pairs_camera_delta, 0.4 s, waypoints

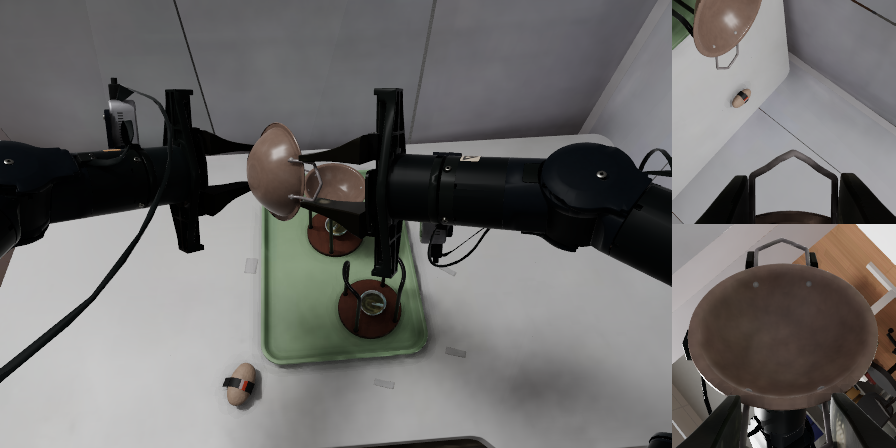R -19 -41 427, -91 -10 40, 1 97 26, 38. L -105 -65 512, 69 -18 70, 1 -96 -27, 37. Camera 699, 0 -56 -83

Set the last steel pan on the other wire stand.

R: position x=+0 y=+0 z=-3 rotation rx=-0.2 ry=-0.5 rz=+0.1 grip=-23 | L: position x=+1 y=+0 z=+1 rotation rx=-0.3 ry=+0.1 rz=-0.4 grip=+23
